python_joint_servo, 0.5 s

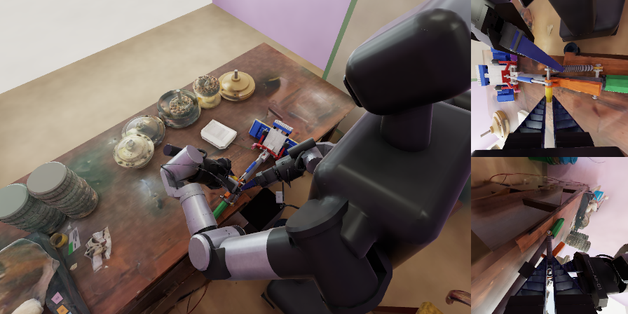R joints -2 -22 43 -105 -41 26 129, 296 84 56, 40 78 -48, -1 53 85, 12. L joints -39 29 -20 -75 74 90 -116, 358 77 70, -23 -57 -79, -10 82 -56, 14. Camera 49 386 910, 37 -39 -85, -72 -69 0
right.servo_j([-0.042, -0.389, 0.743, -1.837, -0.709, 0.450, 2.250])
right.gripper.move(0.012)
left.servo_j([-0.688, 0.514, -0.342, -1.302, 1.296, 1.570, -2.018])
left.gripper.move(0.014)

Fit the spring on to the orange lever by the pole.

right.servo_j([-0.041, -0.381, 0.743, -1.827, -0.711, 0.445, 2.252])
right.gripper.move(0.000)
left.gripper.move(0.000)
